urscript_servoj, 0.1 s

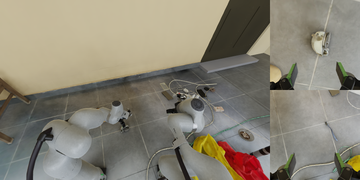R joints -3 -63 -7 -160 -4 124 -7, 347 -360 399, 46 -1 -89, 2 -100 2, 88. L joints -24 1 -3 -145 0 147 35, 414 92 125, 3 -2 -100, -88 -48 -2, 88. Camera -123 -32 1154, 70 -3 -72, -5 -100 -1
servoj([-0.0541, -1.0920, -0.1220, -2.7908, -0.0632, 2.1696, -0.1221]) # right
rq_move(0) # right
servoj([-0.4207, 0.0181, -0.0534, -2.5327, 0.0000, 2.5718, 0.6136]) # left
rq_move(0) # left

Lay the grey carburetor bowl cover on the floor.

servoj([-0.5029, 0.1319, -0.0221, -2.4805, 0.0105, 2.6013, 0.6759]) # left
